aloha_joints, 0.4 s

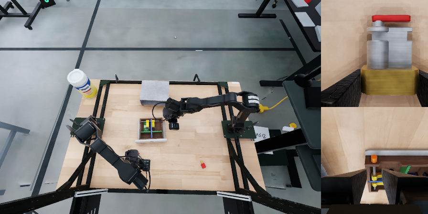R joints -8 106 69 -23 -4 -10, 49 -25 74, -2 49 -87, -100 -5 -1, 24. L joints -40 125 88 -62 -13 -131, -215 166 17, 25 -1 -97, -4 -100 0, 42. Camera -243 14 920, 40 1 -92, 2 -100 0
[-0.702, 2.189, 1.534, -1.089, -0.220, -2.279, 0.53, -0.133, 1.855, 1.198, -0.405, -0.073, -0.180, 0.29]

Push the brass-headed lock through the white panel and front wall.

[-0.702, 2.161, 1.561, -1.145, -0.220, -2.279, 0.00, -0.133, 1.855, 1.198, -0.405, -0.073, -0.180, 0.30]
